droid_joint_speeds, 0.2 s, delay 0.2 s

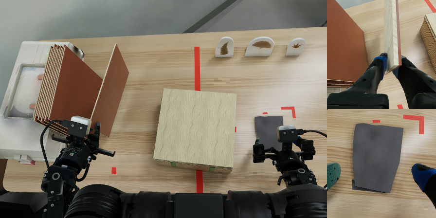R joints -19 37 -19 81 35 -7 -4, 251 -245 44, 74 3 -67, 7 -100 3, 94. L joints 41 -31 -29 114 -31 -23 21, 253 272 205, 85 -16 -51, -25 -96 -12, 5. Camera 1 5 928, 37 10 -92, 2 -99 -11

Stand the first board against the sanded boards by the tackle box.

[0.00, 0.00, 0.00, 0.00, 0.00, 0.00, 0.00, 0.00, -0.13, -0.09, -0.07, 0.00, -0.45, 0.26, 0.56, 1.00]
